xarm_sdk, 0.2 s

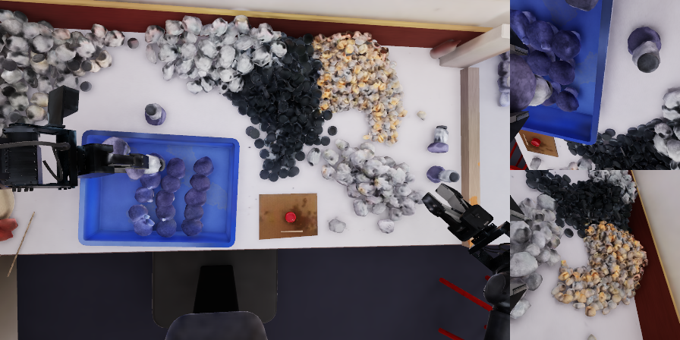R 248 -538 169, 65 49 -57, 27 -86 -43, 62. L 317 177 178, -6 -57 -82, 15 -82 56, 56. Camera 322 -5 854, -2 -12 -99, 0 -99 12
right.set_servo_cartesian([248.0, -538.3, 169.0, -143.3, -44.3, -9.9])
right.set_gripper_position(491)
left.set_servo_cartesian([317.4, 176.6, 178.3, 145.6, 7.8, 4.9])
left.set_gripper_position(445)

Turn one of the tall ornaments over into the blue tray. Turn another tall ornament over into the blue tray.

right.set_servo_cartesian([240.6, -572.9, 164.7, -152.3, -45.0, -5.1])
right.set_gripper_position(495)
left.set_servo_cartesian([316.1, 203.8, 175.9, 150.8, 5.5, 3.5])
left.set_gripper_position(356)
